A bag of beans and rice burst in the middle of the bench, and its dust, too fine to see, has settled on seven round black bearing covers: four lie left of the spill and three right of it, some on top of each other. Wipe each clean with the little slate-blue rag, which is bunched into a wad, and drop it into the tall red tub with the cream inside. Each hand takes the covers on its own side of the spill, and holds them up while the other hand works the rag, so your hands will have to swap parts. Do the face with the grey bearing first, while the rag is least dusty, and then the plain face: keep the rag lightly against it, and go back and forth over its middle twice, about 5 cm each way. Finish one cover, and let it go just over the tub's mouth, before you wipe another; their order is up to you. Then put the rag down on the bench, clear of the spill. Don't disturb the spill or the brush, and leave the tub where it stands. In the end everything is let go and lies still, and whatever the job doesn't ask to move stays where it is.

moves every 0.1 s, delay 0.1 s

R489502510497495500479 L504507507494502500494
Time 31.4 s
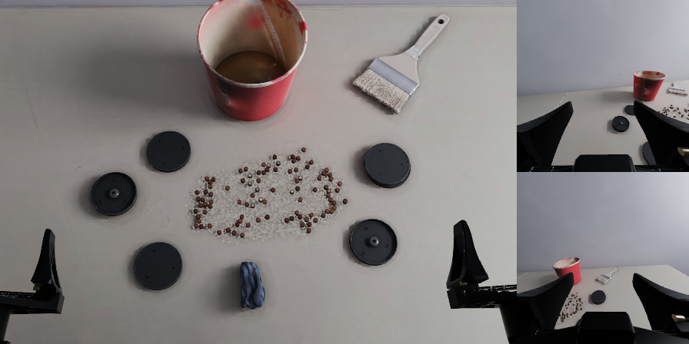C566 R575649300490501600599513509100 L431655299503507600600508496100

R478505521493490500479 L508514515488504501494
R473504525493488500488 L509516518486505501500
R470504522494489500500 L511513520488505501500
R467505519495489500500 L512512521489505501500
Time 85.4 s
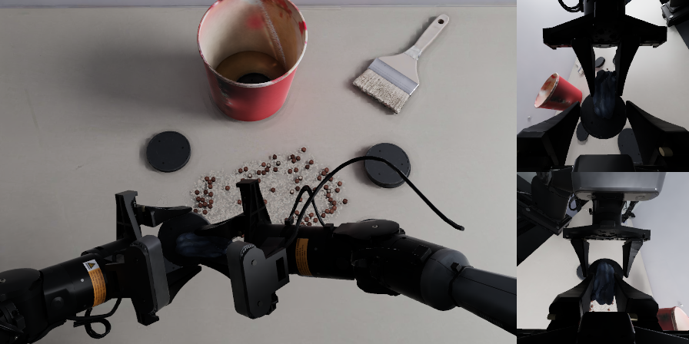C566 R487670300414548518487445582031 L483674303572552547513556418073

R465501501
R470500501 L502499499
R472499501 L502499498
R487498502 L503499498
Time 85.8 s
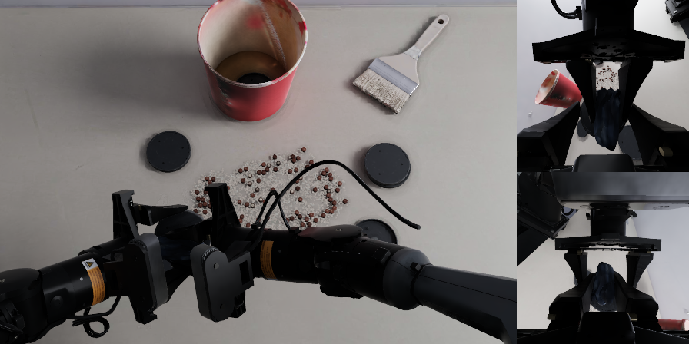C566 R477672299415549519487445582031 L482675303570553548513556418073

R504498504 L503499498
R522498505 L502499499
R535497507 L502499499
R532499508
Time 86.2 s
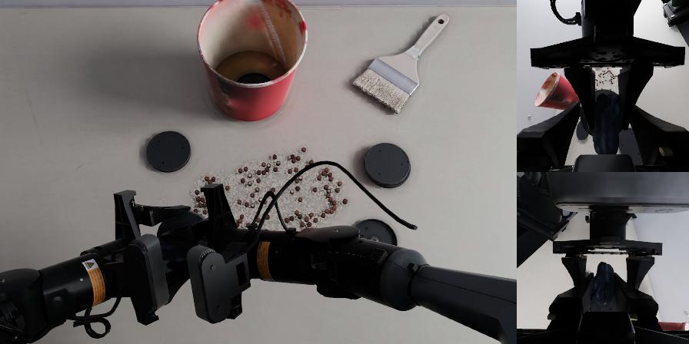C566 R479671298414548518486444582030 L484674303572551547513556418073

R528499508 L498502501
R526500508 L498502501
R523492501 L498501501
R518483494 L498501501
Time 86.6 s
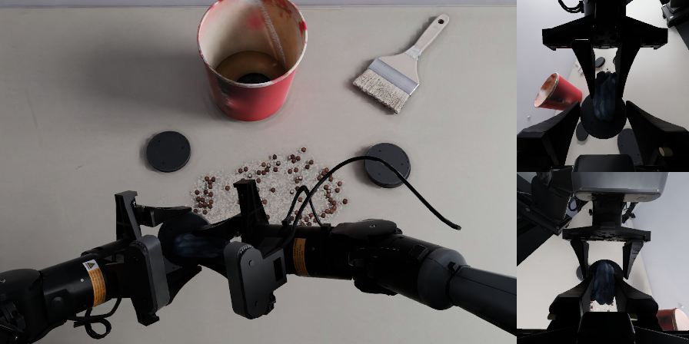C566 R488670299414548518486444582030 L484674302572551546513556418073

R511479491498502502490 L501496515500496500490
R505475490496502506490 L504492530500493500490
R502476490495502508490 L506490538500491499490
R500476491493502509490 L506492541498489498490
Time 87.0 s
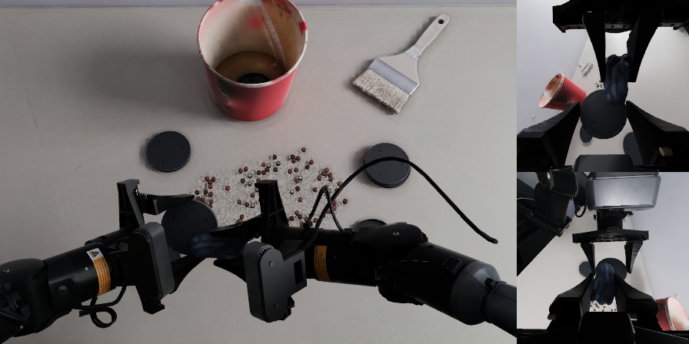C566 R493665297414547520491448585030 L486670309571550550517557420073

R499476491492502510490 L505494543496488498490
R498475491491503512490 L505495544496487497490
R497479491493501510490 L503498532496490498490
R496478492493501511490 L503499533495489497490
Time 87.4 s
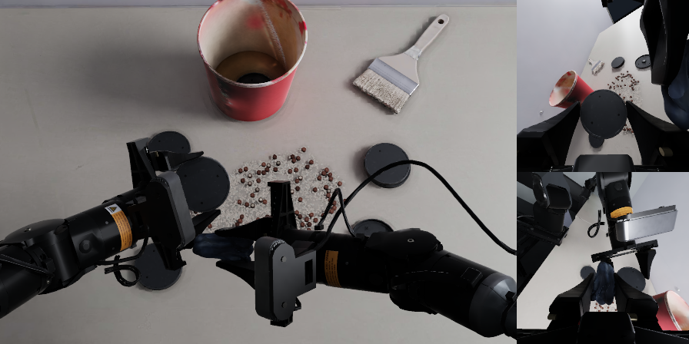C566 R494661296412543522500455589030 L489667322567548557529554421073

R495475491492501513490 L504499537495488497490
R495473491490502514490 L506497543494486496490
R495476492492501512490 L503499532495489497490
R495475493492501513490 L503500532495489497490
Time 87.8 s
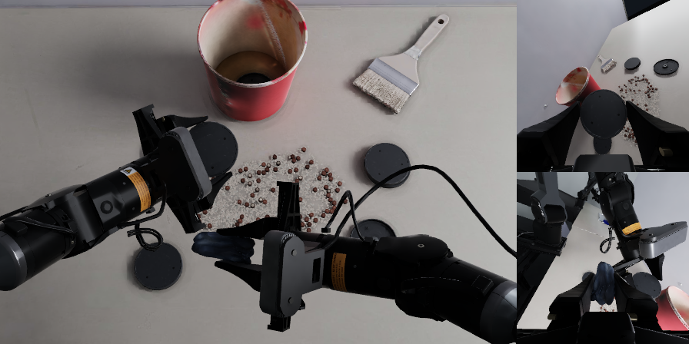C566 R494658295410538523508463593030 L491665333562547562539551423073

R495474493492501514490 L505500535494488496490
R495472492491502515490 L507499541493486494490
R495475493493501513490 L505500530495489495490
R495474494492501514490 L505501530494488494490
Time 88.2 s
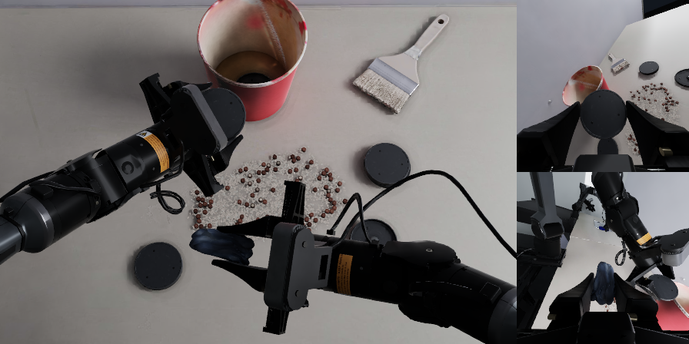C566 R494653295408531524516473595030 L494663344556547568551545427073

R495471495491501515490 L506500534493487494490
R495471494491501515490 L506500535492487494490
R495468495489502517490 L507500537491486492490
R495466495487503519490 L507501538489485491490
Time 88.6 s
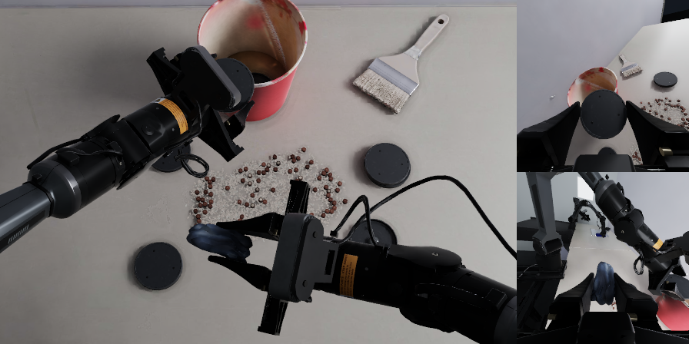C566 R494648294406523526524488596030 L497661357550547573565536433073

R496470496490501516490 L505503528491488493490
R497469497489501517490 L504504527490488492490
R497469497488502518490 L504505527489488491490
R498472498491501516490 L503506523491490492490
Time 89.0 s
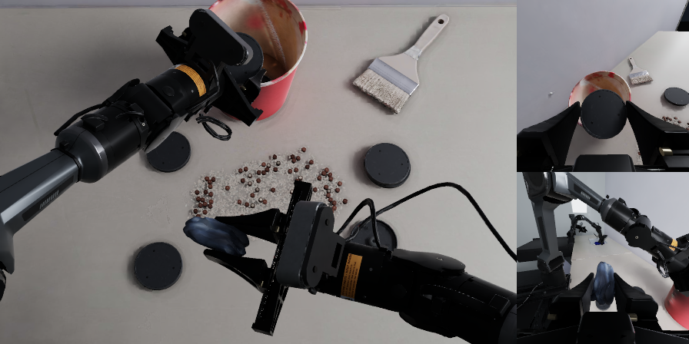C566 R493644294405516528529503596030 L499661366545549574575525438073

R498473498491501515490 L501508520491491492490
R498474498491501515490 L500509519491492493490
R499474498491501515490 L500509519492493494490
R499477498494500512490 L498508514494495496490
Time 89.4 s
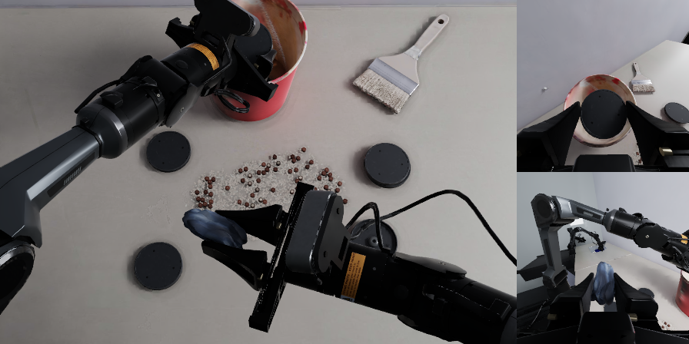C566 R493639295405508531532521592030 L502662373542552574583511445073

R499478498496499511490 L498508512495496497490
R499479497497499510490 L497508510495496498490
R499479497497499511490 L497508511496497498490
R499479498497500511490 L497508510496497497490
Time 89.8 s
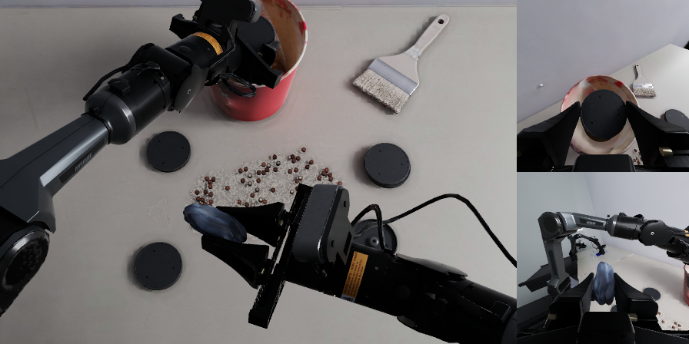C566 R493638295405505532532529590030 L503663376542554573585506447073

R499479497497500510490 L497508510496496497490
R499480498497500510490 L498507510496496497490
R499482497499499509490 L497506508496497498490
R499483497501499507490 L496505505498498500522
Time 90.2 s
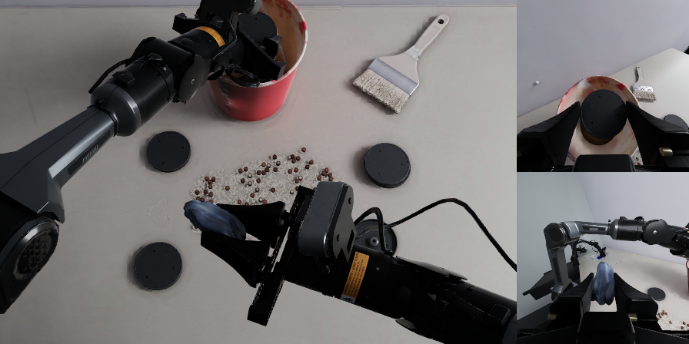C566 R493636296406502534532536588030 L503664378542555572586501450073

R499484497502498506490 L495505503498499501522
R498485497503498505490 L495504503499499501517
R498485497503498505490 L495505502
R498486497503499504490 L495506502
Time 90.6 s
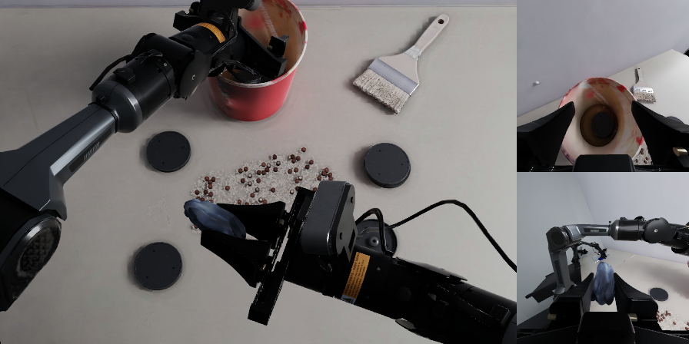C566 R493635295406500534531538587030 L503664379542555573587500450093

R499489499503499503490 L496506501
R499492499502500502490 L497505501
R500495500 L499503500
R500498500
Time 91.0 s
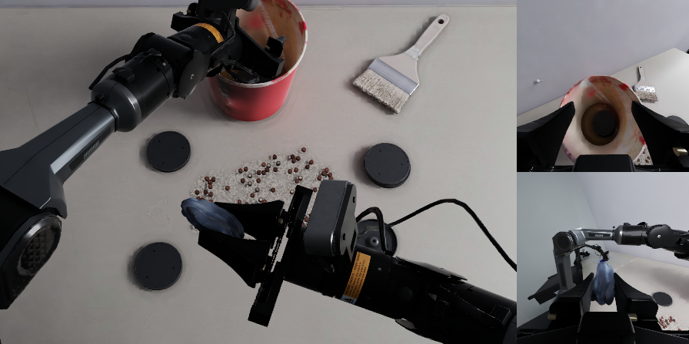C566 R493633295406496533529538588030 L502665379541556572587500451093

hold
R500500501500500500473
R500500501500500500474
R500500501500500500474
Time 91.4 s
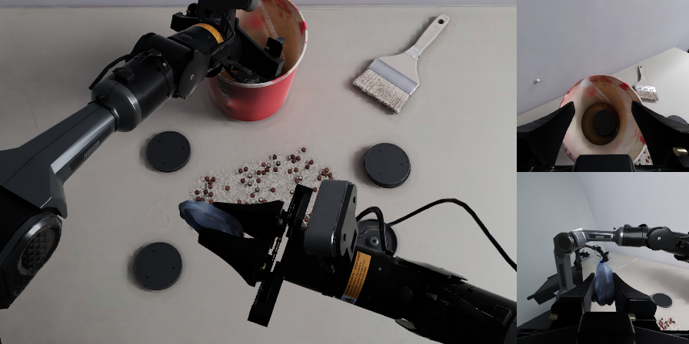C566 R493632295406496533529537588028 L502665379541556572587500451093

hold
R505504506494505502490 L491499491498499499500
R510508512487510505490 L483497482497498498500
R514513515483514506490 L474497474496497498500
R517518515481515506490 L471495471496496497500
R517519513481516506490 L470497470497495497500
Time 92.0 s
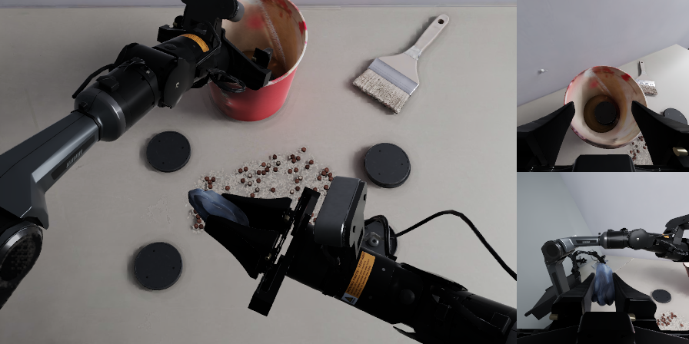C566 R496633299411494545536552578027 L495666372539560570588497453093

R516519511480516506490 L470501470497495497500
R515518509480515506490 L470508473497495498500
R515516508481513507490 L471514475497495499500
R511513506487509504490 L480510483498496499500
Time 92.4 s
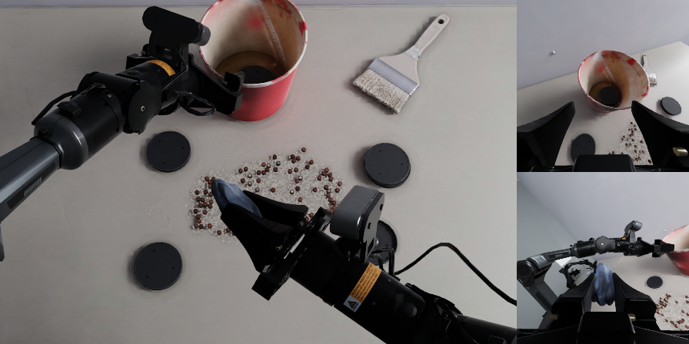C566 R500637302420498560542570558027 L485670362536564568591493459093

R507509503481504511490 L481515486499496500500
R504507501474501518490 L480520487499495501500
R502506499476500518490 L482517490499496501500
R501505498470499523490 L482520491499495501500
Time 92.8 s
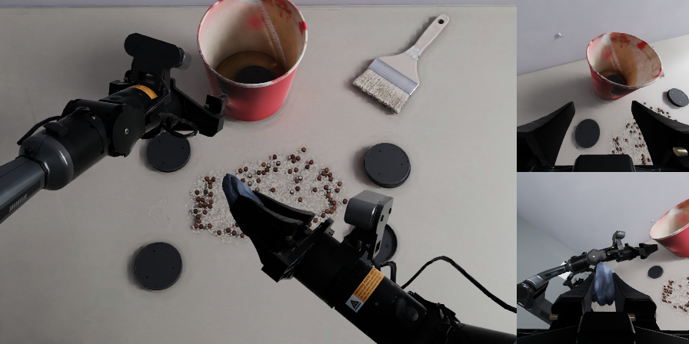C566 R502638303423499564531587538027 L479677357532567567592494462093

R501505499464498528490 L481524491499495501500
R501506499470498522490 L485518493500496501500
R501506499470498523490 L486520494499496501500
R501506498470498523490 L487523495499496502500
